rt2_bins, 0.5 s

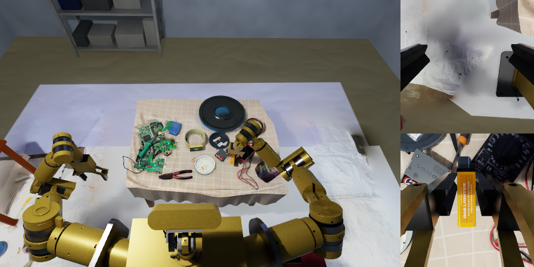R 522 -255 71, 33 -7 -94, -20 -98 0, 23. L 348 482 137, 0 0 -100, 0 -100 0, 91. Camera -143 -17 1248, 57 -3 -82, -2 -100 2

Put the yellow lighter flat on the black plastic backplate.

0 194 152 134 131 127 170 255 128 128 128 128 128 128 0
